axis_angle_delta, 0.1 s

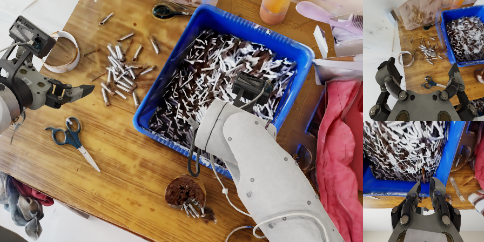R 478 -115 88, 24 -2 -97, 1 -100 3, 21. L 456 230 175, 81 -14 -57, -18 -98 -1, 121. Camera 208 -123 1008, 28 13 -95, 43 -90 0

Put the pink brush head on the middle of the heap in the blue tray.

right position: 0.1 0.2 -0.6; rotation: 0.33 -0.77 0.55 0.3; gripper: 2.0
